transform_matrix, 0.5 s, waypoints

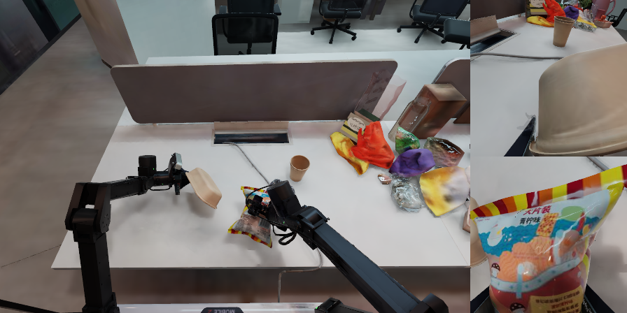R 290 -135 150, 49 33 -81, -24 -84 -49, 64. L 480 111 80, 23 -94 -24, -95 -27 16, 7. Camera -56 -69 853, 64 2 -77, 0 -100 -3
right matrix: 0.841 -0.236 0.487 0.290 -0.427 -0.842 0.330 -0.135 0.332 -0.485 -0.809 0.150; gripper: 0.064
left matrix: 0.219 -0.949 0.227 0.480 -0.192 -0.270 -0.944 0.111 0.957 0.163 -0.241 0.080; gripper: 0.007

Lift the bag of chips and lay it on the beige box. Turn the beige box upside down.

right matrix: 0.835 -0.241 0.494 0.290 -0.433 -0.842 0.322 -0.134 0.339 -0.483 -0.808 0.150; gripper: 0.060
left matrix: -0.078 -0.985 0.157 0.485 -0.141 -0.145 -0.979 0.109 0.987 -0.098 -0.128 0.048; gripper: 0.003
